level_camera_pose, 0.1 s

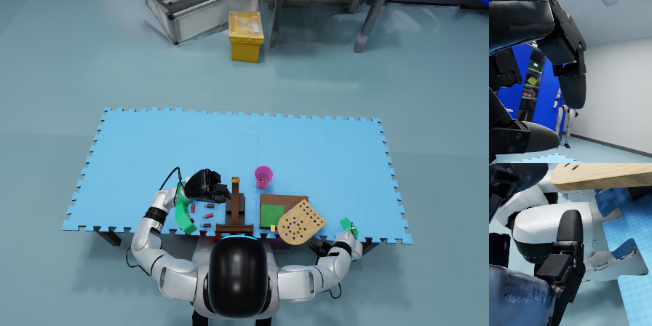R 267 1067 322, -93 0 36, 0 100 2, 34, tips 5 66 126, 2 109 120, -42 46 51. L -36 844 392, 83 55 -4, -55 83 9, 27, tips -5 -71 128, -6 -105 123, -46 -48 60. Camera 1105, 2 85 52, 100 -2 0
R567767330407500536500600502034t500500500i500500500m500500500 L491711348583555496445583509027t500500500i500500500m500500500

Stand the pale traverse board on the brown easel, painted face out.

R565767332407500537500600500031 L491711348583555496445583509033i500501500
